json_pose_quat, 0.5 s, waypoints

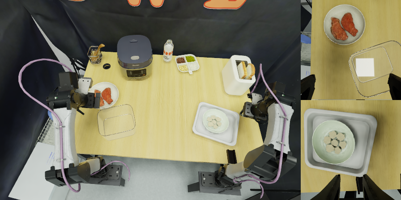R 295 -404 223, 23 9 -97, -15 -98 -12, 28. L 277 362 307, 50 1 -87, 0 -100 -2, 90. Camera -100 49 1009, 49 3 -87, 7 -100 0
{"right": {"position": [0.295, -0.404, 0.223], "rotation": [0.052, -0.989, 0.079, -0.113], "gripper": 0.028}, "left": {"position": [0.277, 0.362, 0.307], "rotation": [0.007, -0.967, 0.004, -0.256], "gripper": 0.090}}

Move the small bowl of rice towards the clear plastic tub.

{"right": {"position": [0.303, -0.418, 0.138], "rotation": [0.143, -0.981, 0.127, -0.020]}}
